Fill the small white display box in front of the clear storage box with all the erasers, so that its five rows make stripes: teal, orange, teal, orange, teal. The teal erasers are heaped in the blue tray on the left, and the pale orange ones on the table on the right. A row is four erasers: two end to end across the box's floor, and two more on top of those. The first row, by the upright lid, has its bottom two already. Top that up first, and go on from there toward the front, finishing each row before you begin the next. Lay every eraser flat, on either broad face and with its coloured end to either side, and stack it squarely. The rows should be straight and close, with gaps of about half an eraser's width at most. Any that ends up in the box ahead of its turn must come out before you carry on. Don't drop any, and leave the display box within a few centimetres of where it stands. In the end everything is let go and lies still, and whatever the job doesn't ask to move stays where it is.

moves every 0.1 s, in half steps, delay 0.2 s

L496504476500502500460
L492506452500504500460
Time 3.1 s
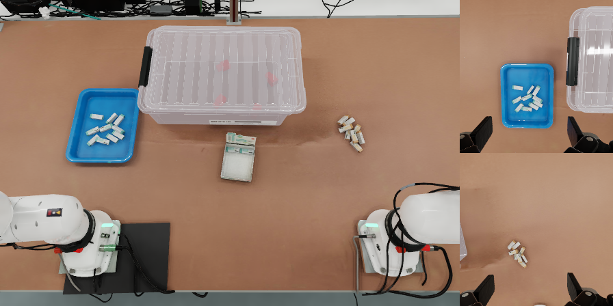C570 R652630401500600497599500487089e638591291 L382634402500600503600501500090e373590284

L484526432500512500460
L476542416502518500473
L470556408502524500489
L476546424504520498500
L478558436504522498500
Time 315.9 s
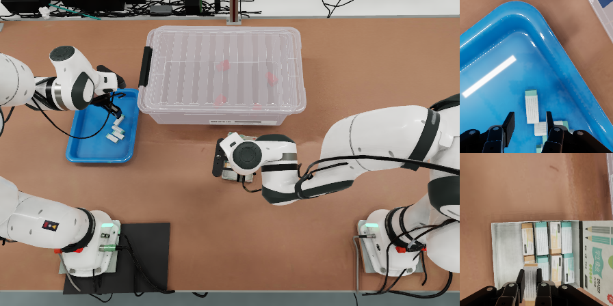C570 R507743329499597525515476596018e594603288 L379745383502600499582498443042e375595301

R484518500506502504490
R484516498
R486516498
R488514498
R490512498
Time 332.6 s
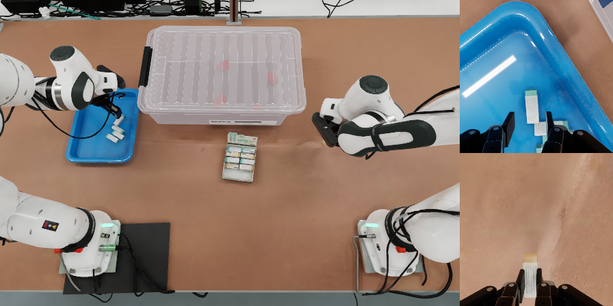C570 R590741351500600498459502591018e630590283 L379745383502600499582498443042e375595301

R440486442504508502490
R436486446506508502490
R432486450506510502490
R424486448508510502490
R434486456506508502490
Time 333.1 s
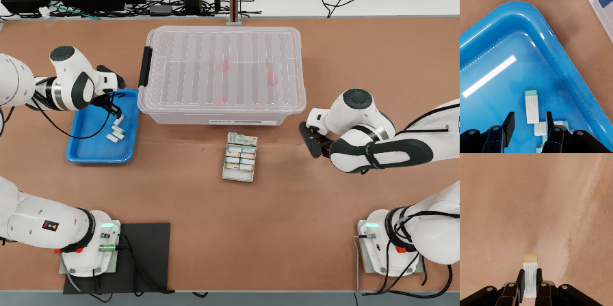C570 R577740341500600500465500594018e629590280 L379745383502600499582498443042e375595301

R428486462506508502490
R424488470506510500490
R412488472508510500490
R424494476506508500490
R418500478504508498490
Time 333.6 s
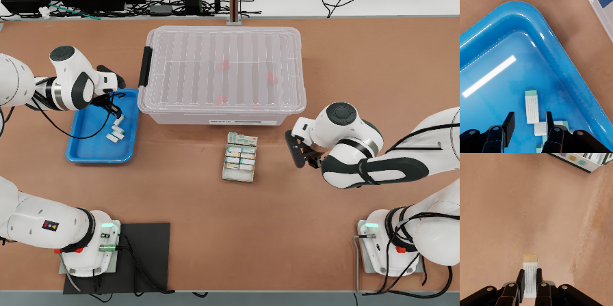C570 R564738333500600504471496596018e626590278 L379745383502600499582498443042e375595301

R414506484502508498490
R404508486502510498490
R418512488500508496490
R416512490500508496490
R412512492502510496490
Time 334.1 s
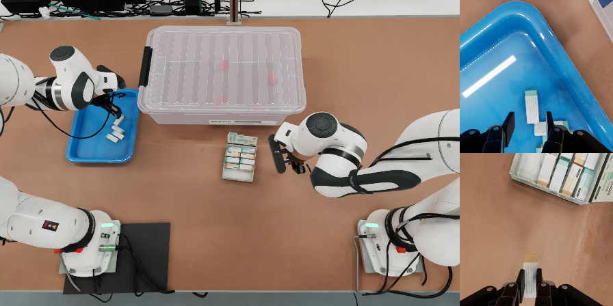C570 R549736330498600509477491597018e622591279 L379745383502600499582498443042e375595301

R416510496502510496490
R414510496502512496490
R414512498504512496490
R406512500506514496490
R400514500506516496490
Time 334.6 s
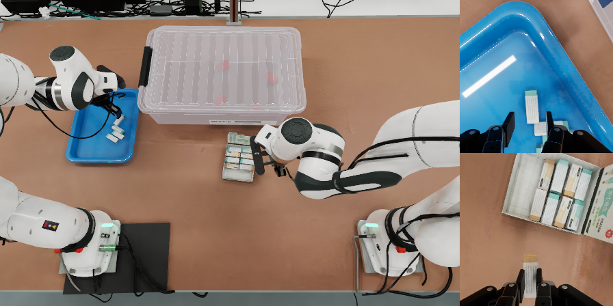C570 R535737329499599511484489598018e614593284 L379745383502600499582498443042e375595301

R414514498504512496490
R414518500504514498490
R414520502506516498490
R416520504508518498490
R418522504508518498490
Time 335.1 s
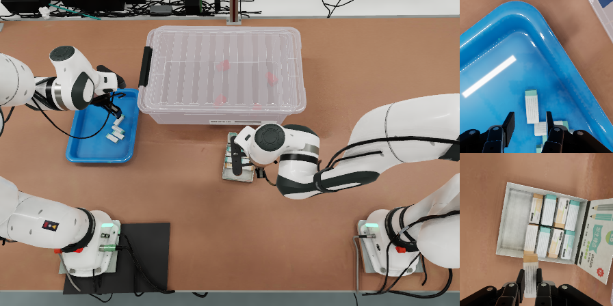C570 R519737328499599515494485599018e605597289 L379745383502600499582498443042e375595301

R426524506510518498490
R436524508510518498490
R456522508508514496490
R462522508508514496490
R468520508508512496490
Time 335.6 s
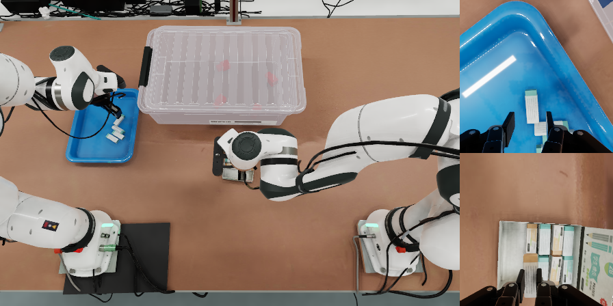C570 R506739328499598520506480598018e597602292 L379745383502600499582498443042e375595301

R472518508508512498490
R476518508508510498490
R480520508508510498490
R482522508508510498490
R486518506508508496490
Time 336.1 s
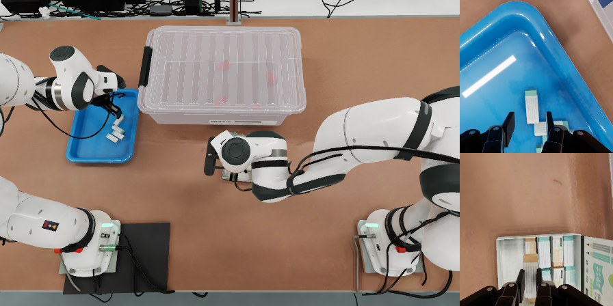C570 R501741329500597523514477596018e592605293 L379745383502600499582498443042e375595301

R488520506506506496490
R490522506506506496490
R494522506506504498490
R496518506504502496490
R496514504
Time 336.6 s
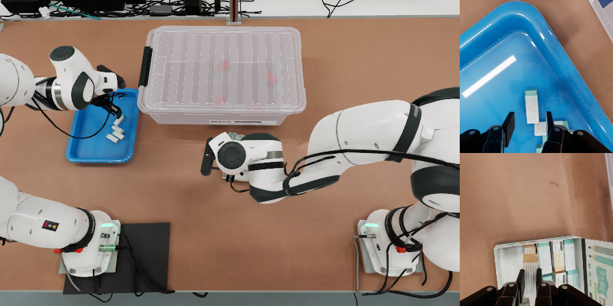C570 R499744329501597525519476595018e590607293 L379745383502600499582498443042e375595301

R494510504
R494508504
R494508504
R496508502
R498506502
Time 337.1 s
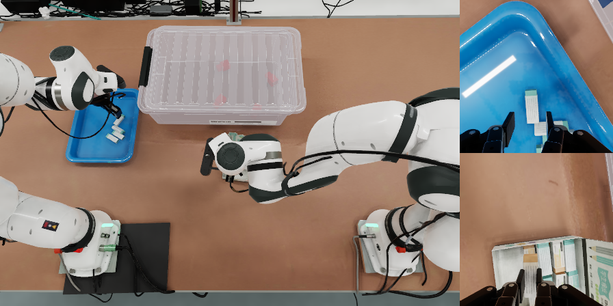C570 R499745329501597525520475595018e589607293 L379745383502600499582498443042e375595301

hold
hold
hold
hold
hold
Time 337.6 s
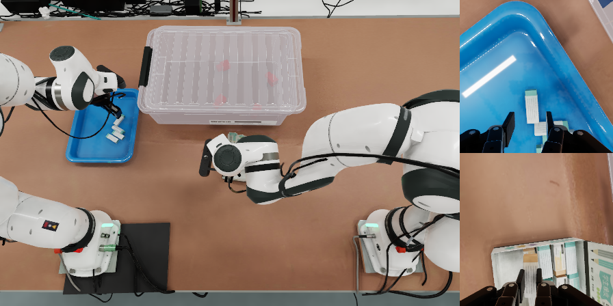C570 R498746330503596526519474595018e587609293 L379745383502600499582498443042e375595301

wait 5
R502504500500498500490 L500516502500496500500
R502510500500496500490 L498530504502492500500
R502510500 L498532504502492500500
R502516500500494500490 L498540506502492502500
R500520500500492500490 L498544506502492502500
R500520500500492500490 L500538506502494502500
R496522500498490502490 L500536506502494502500
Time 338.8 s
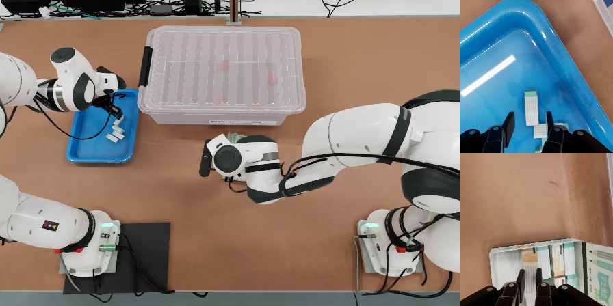C570 R498746330503596527518473595018e587609293 L379747383502600499583498445042e375596303

R492522500498490504490 L502534508502494502500
R490518500498490504490 L504526508502494502500
R492516498498492502490 L504528510504494502500
R494512498496494502490 L504528510504494502500
R494510498496494502490 L506530508502492502500
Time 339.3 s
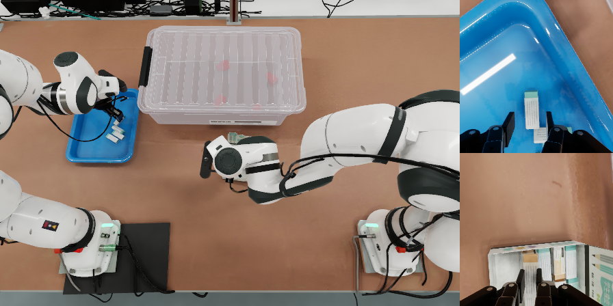C570 R498748330502596528515472595018e586610294 L378751383501600499584498446042e376597306

R494508498496494502490 L506532502500492502500
R494508498496494502490 L506526502500494502500
R496508498 L508522506
R498506500 L508516510
R500504500 L508514510
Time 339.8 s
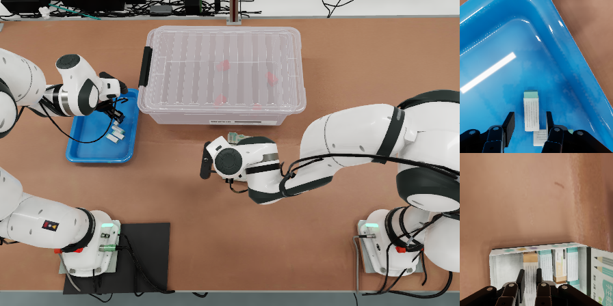C570 R498749330501596528513472595018e586610294 L378753382501600498584498446042e376598308

L508514510502494500500
L508514510502494500500
R500500496 L506514508
R500500496 L504512506
R500498496 L500508504
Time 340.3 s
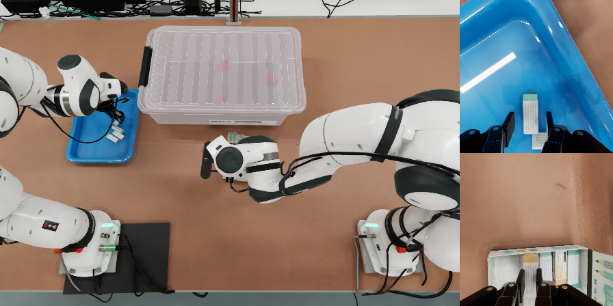C570 R498750331501596527512473596018e585610294 L379754382501600499585498448042e377599308

hold
hold
L500494500
L500494498
L498496498
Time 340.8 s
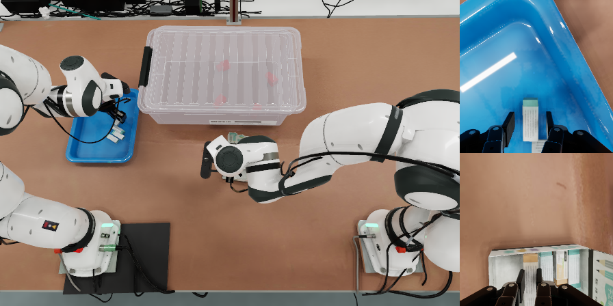C570 R498750331501596527512473596018e585610294 L379756383501600499586499449042e377600310

L498496496
L498496496
L498496496
L498496496
L498496496
R500500502502504502490 L498496496
R498504502502508504490 L498496496
R498506504502508504490 L498496496
R498510504502506504490 L498496496
R500514504 L500496496
R502518504502500502490 L500496496
R502522506 L500496496
R502524506502498500490 L500498496
R502522506
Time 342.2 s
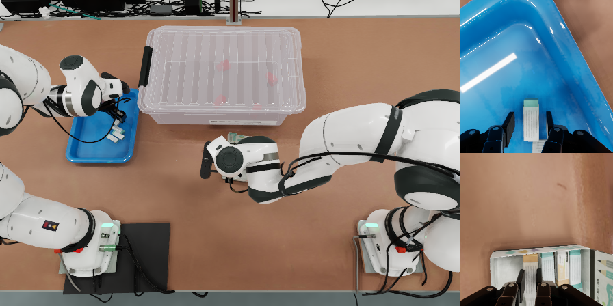C570 R497750330500596526513474596018e585610294 L379756384501600499586499449042e377600310

R502518508
R500512508
R500510510
R498510510
R500510508
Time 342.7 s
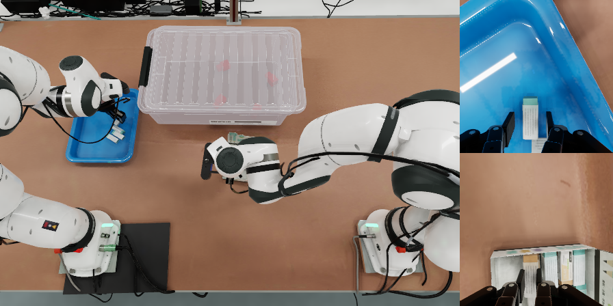C570 R498752330501597526513474596018e585611295 L379755383501600499586499449042e377599310

R500508506
R498504502
hold
hold
R498496500
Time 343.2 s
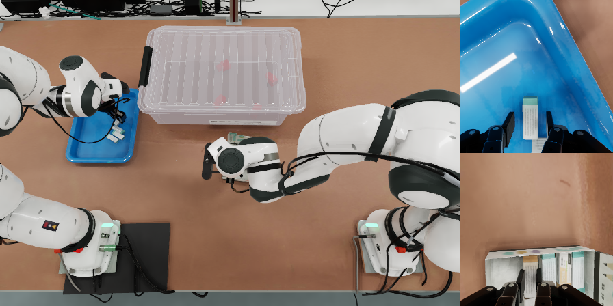C570 R498753331500596527511473596018e584612295 L379755383501600499586499449042e377599310

hold
R498496502
R500496502
R500498502
hold
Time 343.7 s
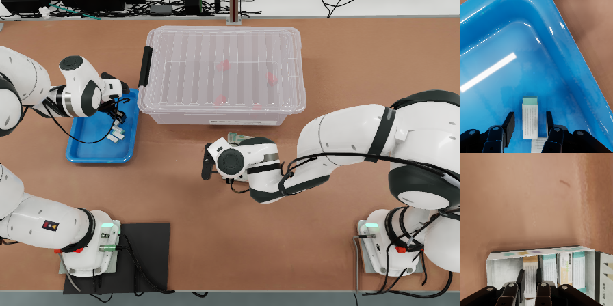C570 R498753331500596527512473595018e584612295 L379755383501600499586499449042e377599310

hold
R502498500500500500514 L500500502500502500460
R502500500 L500500502500500500460
R502498500 L500500502500500500461
R502498500500500500496 L500500502500500500478
R502488496500500500490 L500500502500500500481
R502476494500500500491 L500500502500500500482
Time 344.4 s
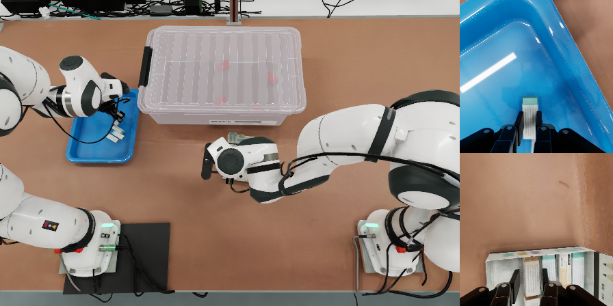C570 R498753331500596527512473595031e584612295 L379755383501600499586499448019e377599310

R510442490496500500500 L500476502500500500482
R522410486492500500500 L500450502
R552408488484500498500 L506426488502502502490
R584420492476498498500 L512410474502504502490
R612438498472498498500 L518404458502504504490
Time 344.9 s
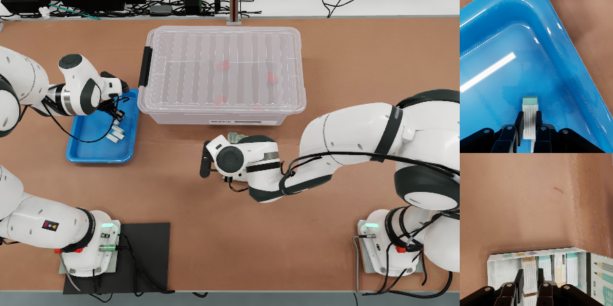C570 R496747331499596527514474595021e587609294 L379753383501600498585498448018e377598307

R600462496478496498500 L516428456
R600472494478496498500 L526448438504504502490
R596474488476496500500 L532466424504508502490
R600474488472496502500 L540476408502512504490
R586474492478496502500 L536482420502510504490
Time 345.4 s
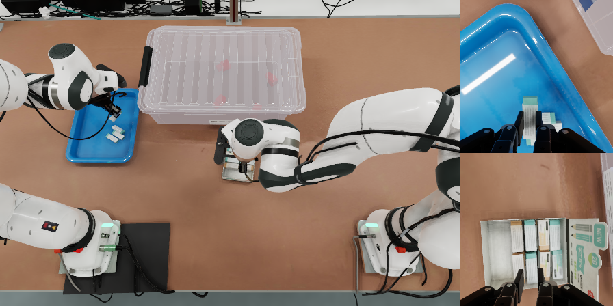C570 R510738334500599515514485598021e599601294 L383739379501600499583498444018e373592293

R590472496484496502500 L542480420502510502490
R592470494486496502500 L544476420504510502490
R600468492486496500500 L550476414504512502490
R588470490488496500500 L542478428504510502490
R592468494492496500520 L550478430504510502490
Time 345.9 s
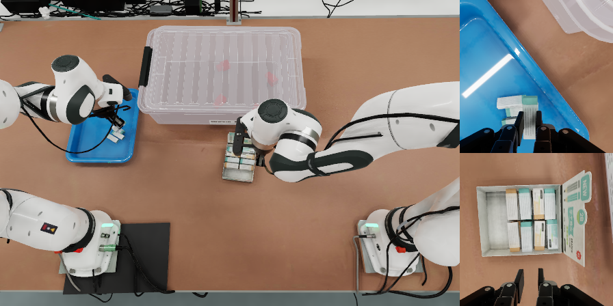C570 R524735336500600504514496599021e608597291 L390736365500600498578498437018e371590281

R594468494494496502520 L556480432504510502490
R602468496496496502519 L566482428504512502490
R588472496496498502505 L558486440504510502490
R592472500 L564488444504510500490
R594472504 L570490448504510500490
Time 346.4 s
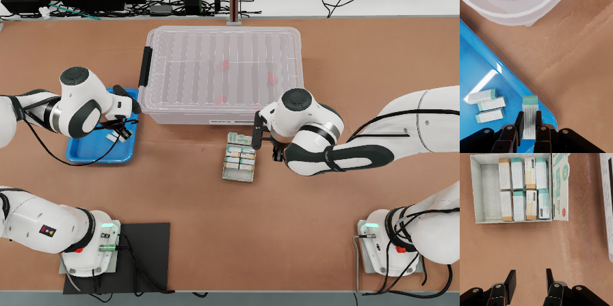C570 R539732338500600501514499599042e616593286 L399733353500600498572499431018e369589270

R602472508 L582492446504510498490
R586476504 L572492454502508498490
R584476504 L578494456502508498490
R582476504 L580496458502508498490
R588478508 L592498458502510498490
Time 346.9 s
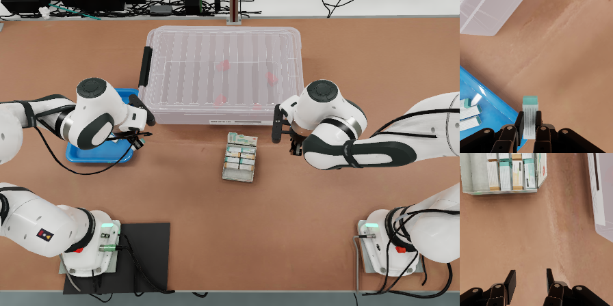C570 R554729342500600501515499599042e624590280 L412732345499600499565500424018e369589266

R574480506 L580498466502506498490
R570480504 L586498472502508498490
R564482504 L592502476500508498490
R566482506 L604506476500510498490
R556484502 L592510480498508498490
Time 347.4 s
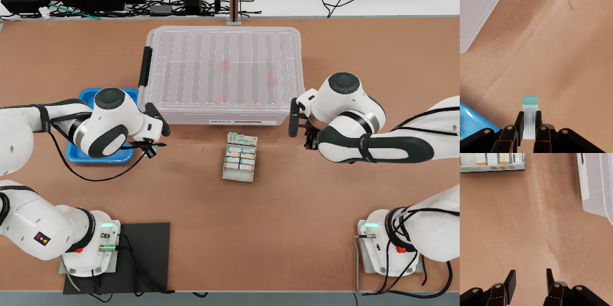C570 R566727346501600501515499599042e629589275 L424731338499600500559501419018e370589265

R554484502 L596516482498508500490
R550486502 L600520482496508500490
R552486504 L610522482496510500490
R546488502 L598522484496506498490
R544488502 L602524484498508498490
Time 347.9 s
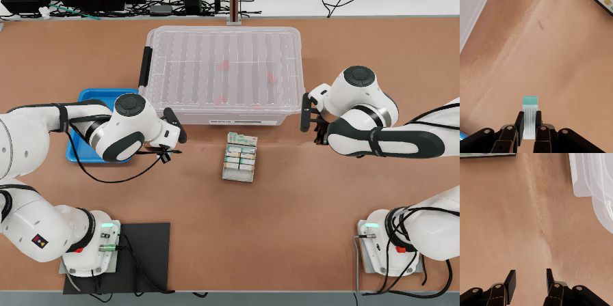C570 R575726350500600500515500599042e632589273 L438730334499600501551501414018e374589268

R542488502 L604524486498508498490
R544488502 L614524486498510498490
R540488500 L600524488500508500490
R540488500 L602526490500510500490
R538488502 L602528488500512500490
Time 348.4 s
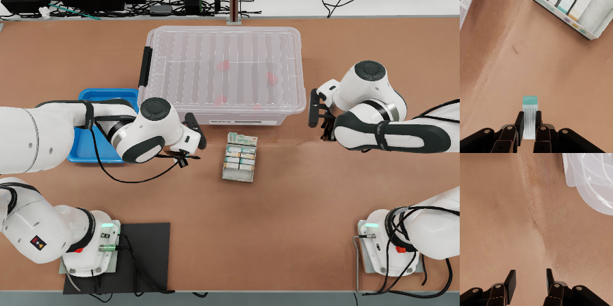C570 R581725353500600500516500599042e633589273 L454731331500600500544500410018e381590275

R540488502 L610528488500514500490
R542488504 L616530486500516500490
R544490506 L620532485500518502490
R538490502 L600532486498514502490
R536490502 L596534486498514502490
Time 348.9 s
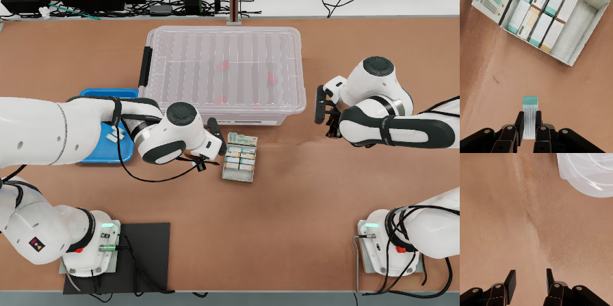C570 R586725355499600500516500599042e634589273 L470733329500600500534500406018e389592282

R536490502 L594534486500518502490
R536490502 L592534486502522500490
R536490504 L590536484504524500490
R528490500 L582538484504524500490
R520490496 L574538486504524500490
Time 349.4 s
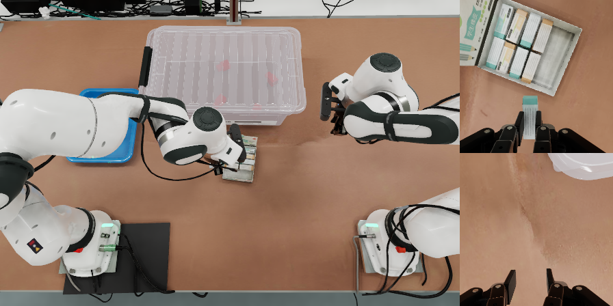C570 R590725358499600500516500599042e634589273 L485735327500600501522501402018e398596289

R514490492 L556534490502518500490
R512490490 L550534492504520498490
R512490492 L546534494504520498490
R508492492 L540530494504518498490
R504496494 L540532492504518496490
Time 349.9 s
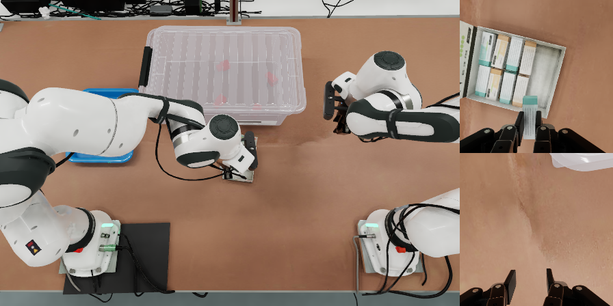C570 R592724358499600499514501599042e635589272 L494738325500600503510503401018e404599293

R500500494 L538534492504518496490
R498502496 L538536492504520496490
R498502498 L534532494504514496490
R496502500 L532534494504512496490
R496502502 L530536496504510494490
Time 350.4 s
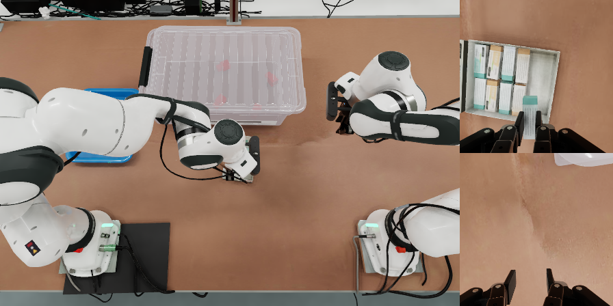C570 R594723357499600499513501599042e636589270 L496740325500600505500505400018e407601294

R496502502 L528536496502510494490
R496502502 L524532496502506496490
R496502502 L522528496502504496490
R496502502 L522524498
R496502502 L522522498
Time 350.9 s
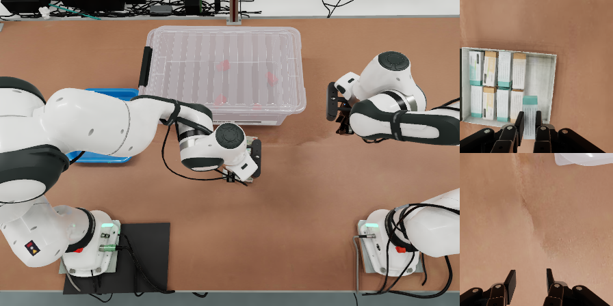C570 R594724357499600499513501599042e636589270 L498742325501600506495506400018e408602295

R496502502 L522522498
R496502502 L518522496
R496502502 L514518496
R498502504 L508510498
R498502504
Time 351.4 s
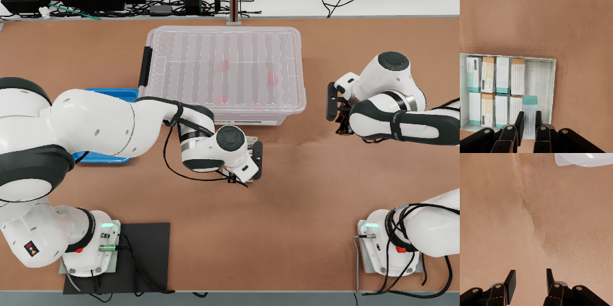C570 R593724357499600499513501599042e636589270 L500745324503600507493507401018e410603296

R498502504 L500494502
R500502504 L498492502
R500502504 L496492502
R500502504 L494494500
L494494500
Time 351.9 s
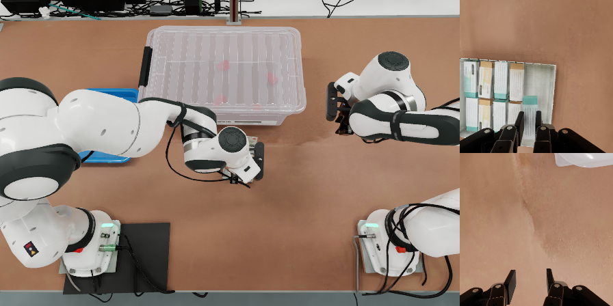C570 R593724357499600499513501599042e636589270 L501746324503600507494507400018e411604296

L494494500
L494494500
L494494500
L494494500
L494496500
L492498498
L492500498
L492500498
L492500498
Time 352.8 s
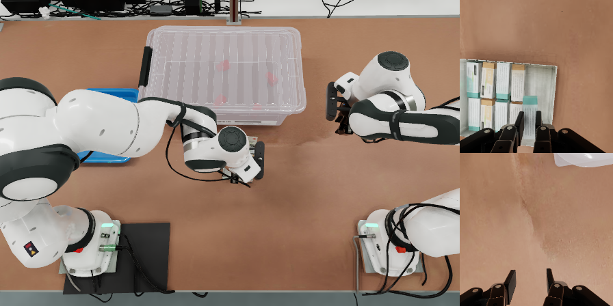C570 R593724357499600499513501599042e636589271 L501745325504600507494508400018e411604296

L494500500
hold
hold
hold
hold
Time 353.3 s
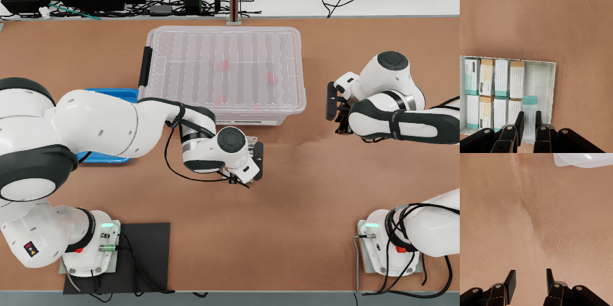C570 R593724358499600499513501599042e636589271 L500745324503600507494508400018e411604296

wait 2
L500504500
L496510500500502500490
L496516500498504500490
L498522502
L502526502498506498490
L504530504500510498490
L506530504500512498490
L506532506498512498490
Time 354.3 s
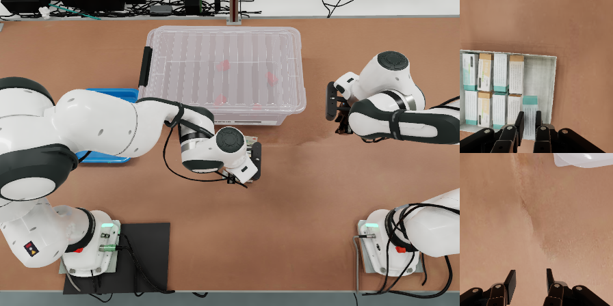C570 R593724358499600499513501599042e636589271 L498747325502600507494508400018e410604296

L504530506498510498490
L502528508498510500490
L504526506498508500490
L504524504498508500490
L504524504498508500490
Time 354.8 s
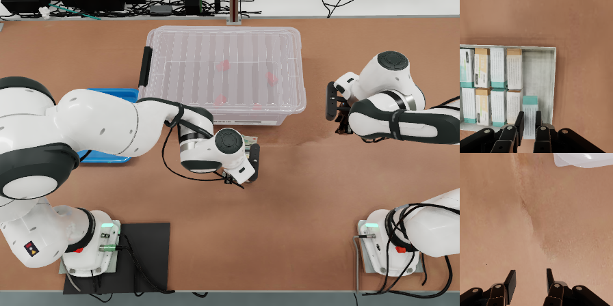C570 R593724358499600499513501599042e636589271 L496748325500600508490508401018e411604297

L502524504498506502490
L502524504498506502490
L502522504498506502490
L502522504498506502490
L502522504498506502490
L502522504
L504520504
